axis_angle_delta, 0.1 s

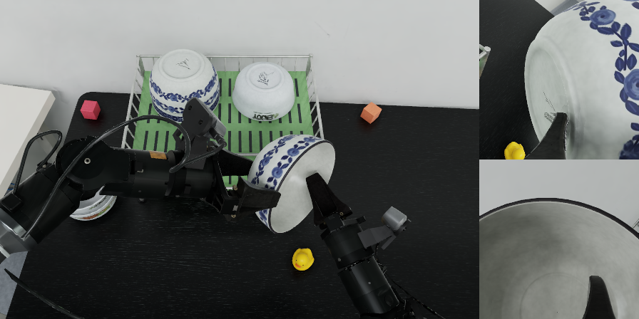R 276 -142 312, 91 40 15, 29 -32 -90, 40. L 244 -43 382, 16 -89 -43, -81 -37 45, 79. Camera -12 -17 859, 52 0 -85, 1 -100 1

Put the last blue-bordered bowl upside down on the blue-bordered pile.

right position: -1.9 -1.6 -0.7; rotation: 0.69 0.71 0.16 8.9; gripper: 8.0
left position: 1.5 0.9 0.9; rotation: 0.22 -0.94 0.25 6.0; gripper: 5.0
